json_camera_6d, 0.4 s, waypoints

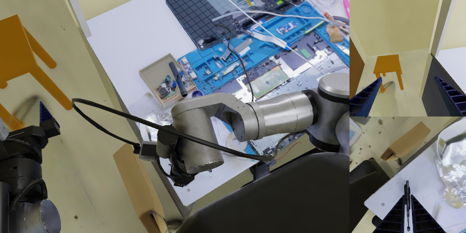R 18 129 810, -14 35 93, 15 -92 37, 14. L -351 -10 700, -31 -76 58, 95 -30 11, 103. Camera 821, 0 -37 -93
{"right": {"position": [0.018, 0.129, 0.810], "rotation": [-0.980, -0.185, -0.073, 0.146, -0.919, 0.367], "gripper": 0.014}, "left": {"position": [-0.351, -0.010, 0.700], "rotation": [-0.089, -0.579, -0.811, 0.948, -0.300, 0.110], "gripper": 0.103}}

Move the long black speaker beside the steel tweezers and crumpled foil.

{"right": {"position": [0.021, 0.118, 0.781], "rotation": [-0.980, -0.188, -0.070, 0.150, -0.919, 0.365], "gripper": 0.034}, "left": {"position": [-0.351, -0.010, 0.700], "rotation": [-0.089, -0.579, -0.811, 0.948, -0.300, 0.110], "gripper": 0.103}}
